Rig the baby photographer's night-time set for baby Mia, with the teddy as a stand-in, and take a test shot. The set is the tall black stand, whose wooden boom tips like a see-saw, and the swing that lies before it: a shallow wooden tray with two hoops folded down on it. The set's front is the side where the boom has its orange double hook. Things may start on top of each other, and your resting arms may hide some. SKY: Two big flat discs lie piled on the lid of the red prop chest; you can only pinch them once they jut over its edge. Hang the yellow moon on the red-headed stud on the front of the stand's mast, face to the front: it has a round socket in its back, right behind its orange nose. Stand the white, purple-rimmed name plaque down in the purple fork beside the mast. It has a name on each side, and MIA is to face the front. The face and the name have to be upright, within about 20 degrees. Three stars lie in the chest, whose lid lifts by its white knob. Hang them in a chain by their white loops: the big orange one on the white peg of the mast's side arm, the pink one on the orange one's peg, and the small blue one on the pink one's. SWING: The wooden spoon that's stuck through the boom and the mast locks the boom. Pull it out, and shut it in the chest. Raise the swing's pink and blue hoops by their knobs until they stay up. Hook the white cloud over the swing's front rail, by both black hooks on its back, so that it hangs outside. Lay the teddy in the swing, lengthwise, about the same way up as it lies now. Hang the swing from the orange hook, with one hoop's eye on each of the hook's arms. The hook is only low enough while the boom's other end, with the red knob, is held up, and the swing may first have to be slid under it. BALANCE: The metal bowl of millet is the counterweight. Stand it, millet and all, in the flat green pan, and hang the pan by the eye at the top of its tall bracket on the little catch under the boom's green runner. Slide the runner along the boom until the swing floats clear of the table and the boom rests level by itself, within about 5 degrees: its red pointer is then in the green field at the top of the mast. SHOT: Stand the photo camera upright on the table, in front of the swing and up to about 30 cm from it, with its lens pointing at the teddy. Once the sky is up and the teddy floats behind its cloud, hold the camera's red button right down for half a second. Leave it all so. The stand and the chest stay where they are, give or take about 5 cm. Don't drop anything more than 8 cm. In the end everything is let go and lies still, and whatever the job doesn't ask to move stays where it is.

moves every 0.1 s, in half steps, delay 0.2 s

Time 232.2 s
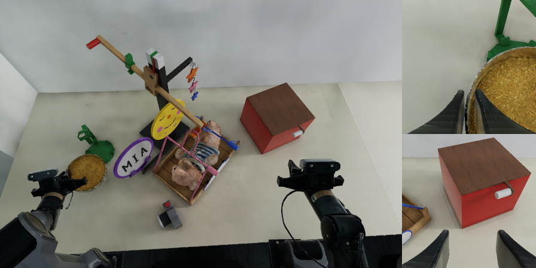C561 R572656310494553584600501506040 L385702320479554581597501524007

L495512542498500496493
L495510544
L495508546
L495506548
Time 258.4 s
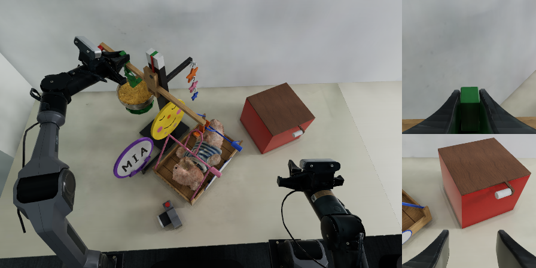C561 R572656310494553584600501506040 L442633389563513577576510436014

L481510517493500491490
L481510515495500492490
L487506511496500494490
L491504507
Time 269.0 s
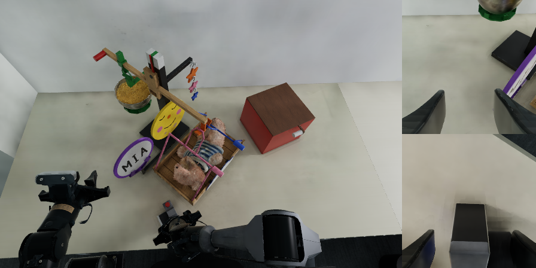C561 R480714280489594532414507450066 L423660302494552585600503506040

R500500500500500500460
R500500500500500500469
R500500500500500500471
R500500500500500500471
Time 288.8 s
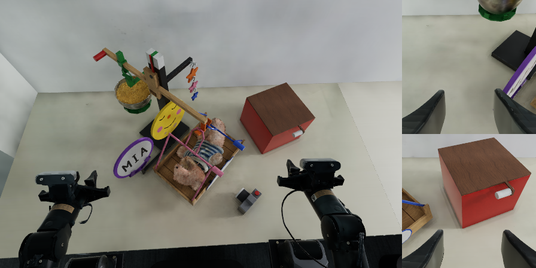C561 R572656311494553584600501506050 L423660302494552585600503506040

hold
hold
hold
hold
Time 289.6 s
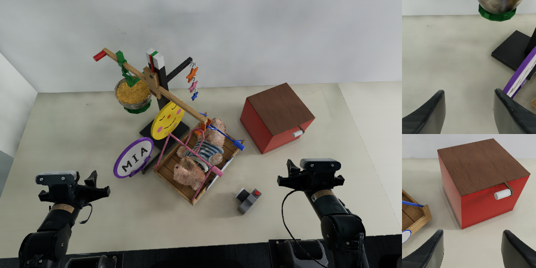C561 R572656311495553585600501506050 L423660302494552585600503506040

hold
hold
hold
hold
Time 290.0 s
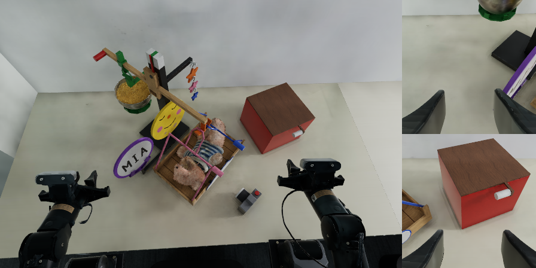C561 R572656311494553585600501506050 L423660302494552585600503506040

done
